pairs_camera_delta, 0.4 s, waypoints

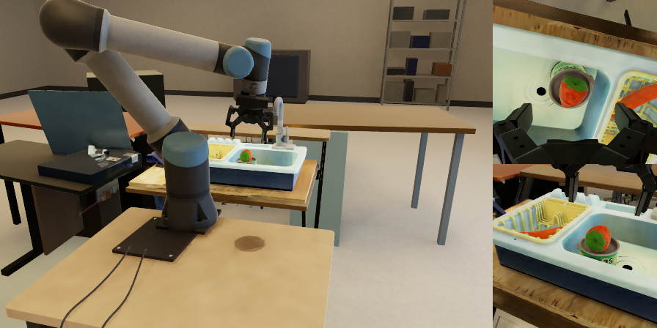R 5 -82 1251, -10 88 46, -99 -11 -1, 85. Camera 456, 0 -95 -32

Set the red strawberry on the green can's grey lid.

position x=+1 y=-4 z=-2 rotation rx=+0.0 ry=+0.0 rz=+0.1 grip=+1
